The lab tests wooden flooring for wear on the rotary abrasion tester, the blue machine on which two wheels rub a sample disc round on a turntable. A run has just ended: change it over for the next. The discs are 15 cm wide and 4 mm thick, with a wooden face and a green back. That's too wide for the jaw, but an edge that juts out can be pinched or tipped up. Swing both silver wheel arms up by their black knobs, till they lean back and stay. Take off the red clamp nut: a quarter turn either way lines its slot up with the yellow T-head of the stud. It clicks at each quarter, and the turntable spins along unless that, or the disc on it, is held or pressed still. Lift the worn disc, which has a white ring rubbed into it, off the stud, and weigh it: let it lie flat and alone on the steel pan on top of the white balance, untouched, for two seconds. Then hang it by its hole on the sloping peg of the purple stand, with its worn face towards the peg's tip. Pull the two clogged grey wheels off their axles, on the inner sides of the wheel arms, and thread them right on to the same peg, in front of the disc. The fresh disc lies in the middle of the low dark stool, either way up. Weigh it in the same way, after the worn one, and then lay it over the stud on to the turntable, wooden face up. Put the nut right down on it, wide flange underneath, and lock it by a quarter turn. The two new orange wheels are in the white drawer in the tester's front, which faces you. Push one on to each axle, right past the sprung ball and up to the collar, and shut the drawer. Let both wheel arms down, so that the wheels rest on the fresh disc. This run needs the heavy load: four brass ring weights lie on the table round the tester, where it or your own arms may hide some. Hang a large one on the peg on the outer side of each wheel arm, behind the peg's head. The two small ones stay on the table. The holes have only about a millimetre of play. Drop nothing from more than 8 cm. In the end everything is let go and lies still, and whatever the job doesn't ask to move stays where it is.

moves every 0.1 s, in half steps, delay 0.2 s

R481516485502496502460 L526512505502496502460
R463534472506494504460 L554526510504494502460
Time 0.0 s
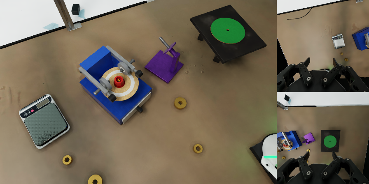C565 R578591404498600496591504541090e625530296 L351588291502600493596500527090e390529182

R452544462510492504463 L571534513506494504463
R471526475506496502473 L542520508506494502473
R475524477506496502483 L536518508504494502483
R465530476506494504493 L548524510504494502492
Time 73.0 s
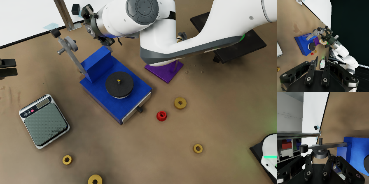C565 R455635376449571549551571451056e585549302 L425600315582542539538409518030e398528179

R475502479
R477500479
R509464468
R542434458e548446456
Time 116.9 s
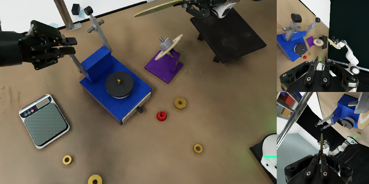C565 R527606376409493460525567430005e627538317 L459601331582542539538409518030e393532194

R459518468520502507496
R461514468530502511496
R465516470520500507496
R461518468520500507496
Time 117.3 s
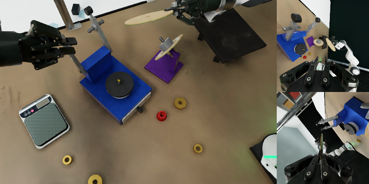C565 R519610370409494459519581444005e625538316 L459601331582542539538409518030e393532194

R461518468530502511496
R465518470520500507496
R459518468520500507496
R459516472528502511496
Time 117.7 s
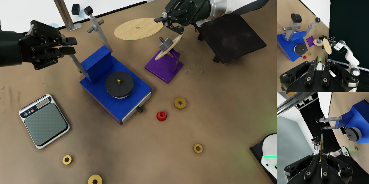C565 R511613362409495458514590459005e622538315 L459601331582542539538409518030e393532194

R463518472520502507496
R463520470520500507496
R469514477524500509496
R465516474520500507496
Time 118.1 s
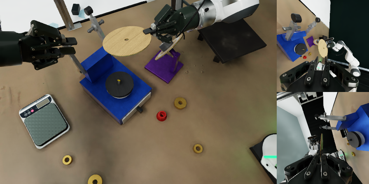C565 R503617356410497457509596475005e619538315 L459601331582542539538409518030e393532194

R475510483510502502496
R484506491508502504496
R486506489512500505496
R483510483510500504496
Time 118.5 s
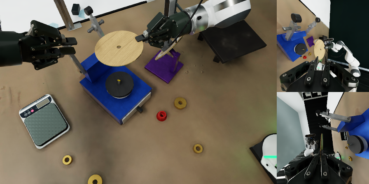C565 R498619351410499457505599487005e617539315 L459601331582542539538409518030e393532194

R483508487508502502496
R488506493506502502496
R488504493506500502496
R486504491508500502496
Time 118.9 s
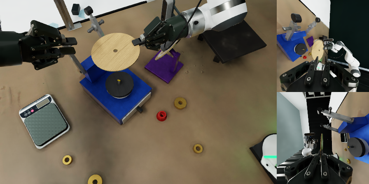C565 R495621349410499457502600494005e616539315 L459601331582542539538409518030e393532194

R486506491508500502496
R490504494
R494502498
hold
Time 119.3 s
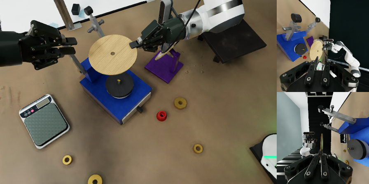C565 R493622347410500457500600499005e615539315 L459601331582542539538409518030e393532194

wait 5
L500530498507498486500
L500558498513498471500
L496552498511500478500
L496538502511500478500
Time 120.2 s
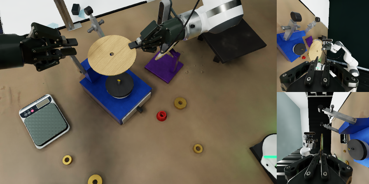C565 R492622347410500457500600499005e615539315 L460604331584536540532407516030e391533195

L502536502515498473500
L502548496511500478500
L494544502511500480500
L496522506513498479500
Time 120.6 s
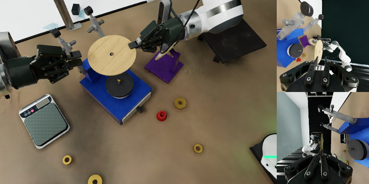C565 R492622347410500457500600499005e615539315 L460615330589516542514401508030e384537203

L504544496511498476500
L510530504507500488500
L517494515
L524488511
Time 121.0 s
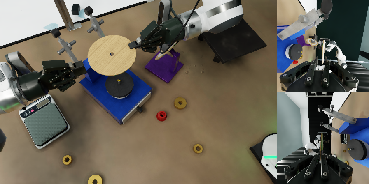C565 R492622347410500457500600499005e615539315 L459623330590500543500400501030e376545212

L518500507
L508502508
L512500511
L516500509
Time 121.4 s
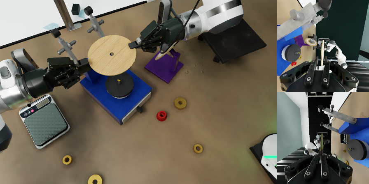C565 R492622347410500457500600499005e615539315 L463622332591500542500400501030e377546214

L508500506
L506500506
L508500506
L510500506
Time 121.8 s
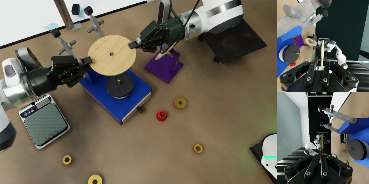C565 R492622347410500457500600499005e615539315 L465622333591500542500400501030e377547215

L506500504500498500470
L500498502500498500471
L498498502500498500473
L500500502500498500483
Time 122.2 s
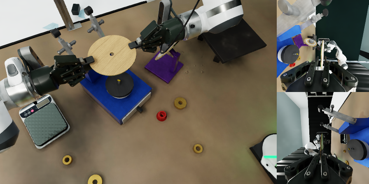C565 R492622347410500457500600499005e615539315 L467622334591500542500400501022e377547216

L500500500500498500492
L500498500
hold
hold
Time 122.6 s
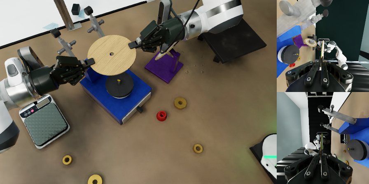C565 R492622347410500457500600499005e615539315 L467622334590500543500400501005e377547216

hold
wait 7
R502500500500500500532
R502500500500500500531
R500500500500500500530
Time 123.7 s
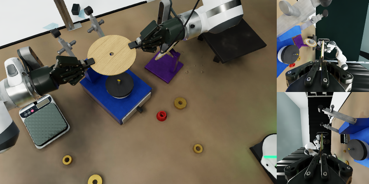C565 R492622347410500457500600499005e615539315 L467622334590500543500400501005e377547216

R500498502502500502520
R500498502502500502511
hold
hold
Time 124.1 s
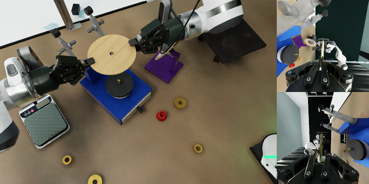C565 R492622347410500457500600500035e615539315 L467622334590500543500400501005e377547216

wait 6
R527500513
R553500526
R565500529
R556498499508492496520
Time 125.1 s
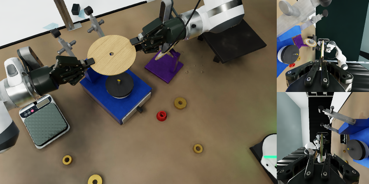C565 R495622349410499457499600500036e616539315 L467622334590500543500400501005e377547216

R547498472518484495520
R542494466522482495517 L476514489498498504496
R537498472518484497508 L451528476496498506496
R531504469518484497500 L438532465496496508496
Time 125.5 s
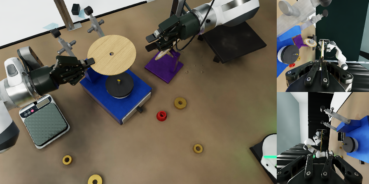C565 R507622348413505451501600509052e619537313 L466623334590501543501400501005e377547215

R519502479512490497500 L461516474
R521496479512490497500 L467518476498498504496
R527500473516486497500 L457524474496498506496
R531500469518484495500 L437534467496496508496
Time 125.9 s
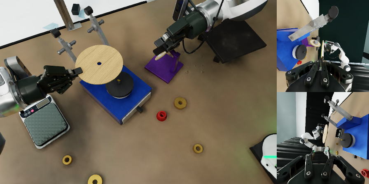C565 R512622343418512444501598520056e620535308 L456628329589506545505400504005e376544211

R521498481512490497500 L461516474
R519502479512490497500 L467518476498498504496
R525508475516486497500 L457524474496498508496
R529506471520484495500 L437532467496496508496
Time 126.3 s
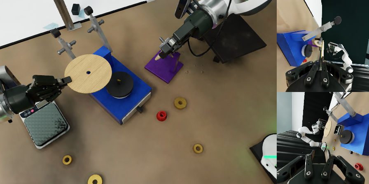C565 R517621339424521438500595531056e621533304 L447634324588511547509401506005e375542208

R519500481512492497500 L461516476
R517506481512492497500 L467520476498498504496
R521514477516486497500 L457526474496498508496
R523514473520484495500 L439532467496496508496
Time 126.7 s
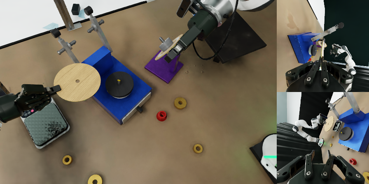C565 R521622334430529434499591541056e622531299 L437639319586515549513401509005e374540205

R513506481514490497500 L461516476
R515512483512490497500 L465518478498498504496
R519520481516488497500 L457526474496498508496
R519522475520486497500 L439532467496496508496
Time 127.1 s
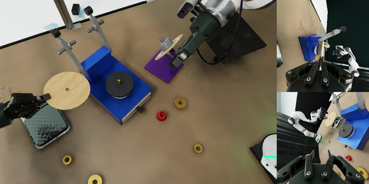C565 R525624330438538432496586551056e622530295 L427645314584520550517402511005e373539202

R511512480514490497500 L461518476
R513516483512490497500 L467518478498498504496
R517524485516488497500 L457526474496496508496
R517528479520486495500 L441532467494496508496
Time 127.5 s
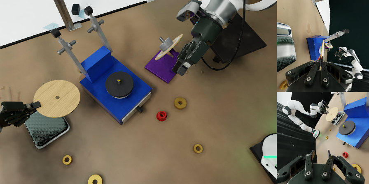C565 R528628325445546431492580560056e622529291 L418650310582525551521403514005e372539200

R509516482514490497500 L461518476
R509520484514490497500 L465518478498498504496
R515530487516488497500 L457526474498496506496
R515536479520486495500 L441532467496496508496
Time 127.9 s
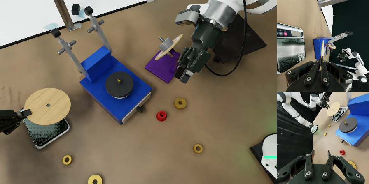C565 R531632322452555432487573567056e622529288 L408655305580530552525405518005e371538199

R509522484514490497500 L461518478
R511522486514490497500 L465518480498498504496
R513530487516488497500 L459526476496496506496
R513536479520486495500 L441534467496496508496
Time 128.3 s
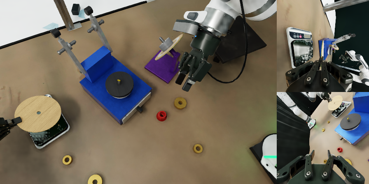C565 R533637318460563434482565574056e622528285 L399661300577535553529406521005e369538198

R509522484514490497500 L463520476
R513530485520486497500 L490506492
R519546483526480497500 L506498500
R513558473532476493500
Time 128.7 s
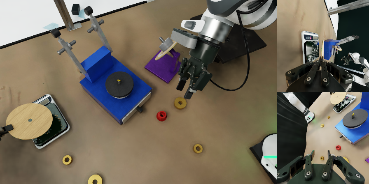C565 R535643315467572438476557579056e622528281 L390666295574539554532408523005e367539197

R509552478532476493500
R502550492532478495500
R500554496530478495500
R492554502530476493500
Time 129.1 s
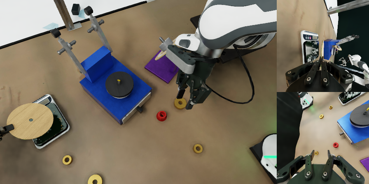C565 R537654311480585451463540584056e621528277 L390666295575539554532408523005e367539197

R486554507530476493500
R477554517530478495500
R475554519530476495500
R473548519528478495500
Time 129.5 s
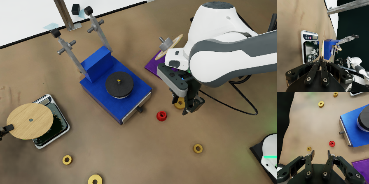C565 R535665311491594468448523582056e618529279 L390666295575539554532408523005e367539197

R475538519524484495500
R481530517520488497500
R490516510512492499500
R490514508508494498500
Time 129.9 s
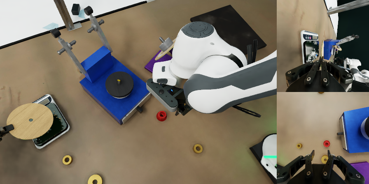C565 R531674314497599485437510577056e613530288 L390666295575539554532408523005e367539197

R489514512510494498500
R488518507510494500500
R492516506508494500500
R494510508508494498500
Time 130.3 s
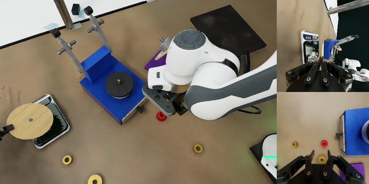C565 R528677316499600492433506574056e611532292 L390666295575539554532408523005e367539197

R490510506508494498500
R490512506508496500500
R492510506508496500500
R496504504
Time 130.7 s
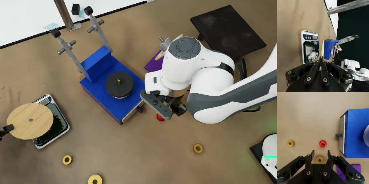C565 R527680317501600497429502571056e609533295 L390666295575539554532408523005e367539197

hold
hold
hold
hold
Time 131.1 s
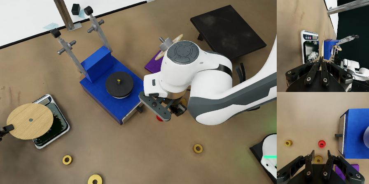C565 R526681317501600500428501570056e608534296 L390666295575539554532408523005e366539197

L498522500
L498544500
L498558502
L498556506
L500528506498500504524
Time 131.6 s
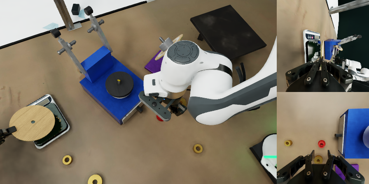C565 R526681318501600500428500570056e608534296 L390671294575539554532408523005e364541199

L502508506496500506524
L498514502494500510522
L494536494491500512512
L494552492491500512500
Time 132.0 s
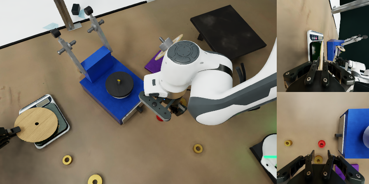C565 R526681318501600500428500570056e608534295 L390677295573542553534409525020e361545203

L494548498492500510500
L496540502494500510500
L498536502494500508500
L498528502496500506500
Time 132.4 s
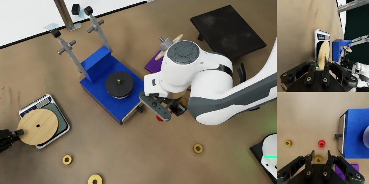C565 R526681318501600500428500570056e608534295 L389685294570551551541414530028e361547205

L498526502
L490516496
L484508489
L482500489
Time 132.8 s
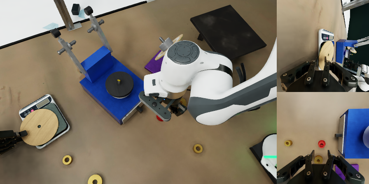C565 R526681318501600500428500570056e608534295 L389691294568555549544416532028e360549208

L486500489
L488502489
L488502489
L488500489
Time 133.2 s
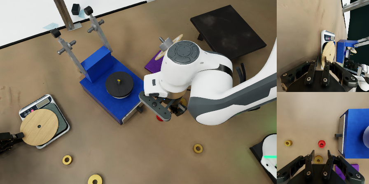C565 R526681318501600500428500570056e608534295 L386691292567555550544416532028e359549207

L492500494
L498502496
hold
hold
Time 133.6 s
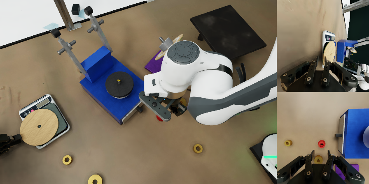C565 R526681318501600500428500570056e608534296 L384691291567555550544416532028e359549206

hold
R490524490500502500500
R483542481500504500500
R481546483498504500500
R488536499
R496526508
